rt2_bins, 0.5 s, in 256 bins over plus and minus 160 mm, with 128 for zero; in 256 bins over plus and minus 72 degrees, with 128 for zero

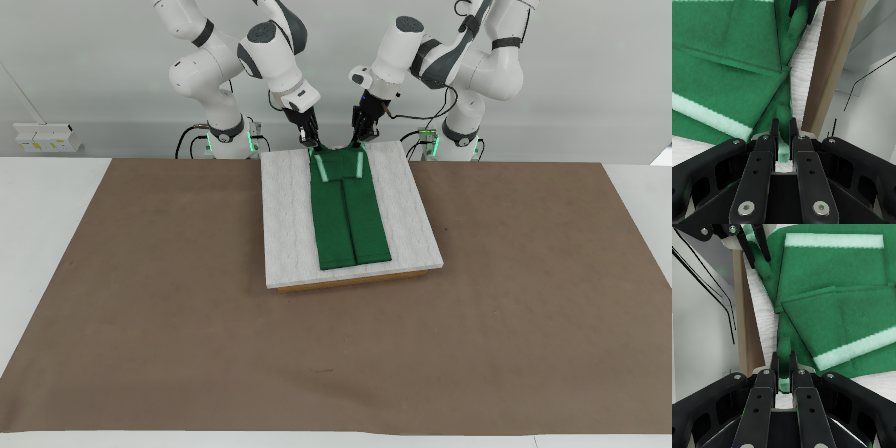R 227 -82 116, 2 34 -94, 100 -6 0, 12. L 207 31 114, 11 -31 -94, -94 -34 0, 12. Camera 1059 -38 880, -59 1 -81, 0 100 2

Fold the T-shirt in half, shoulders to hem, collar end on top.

0 90 123 139 128 128 128 254 89 124 140 128 128 128 255
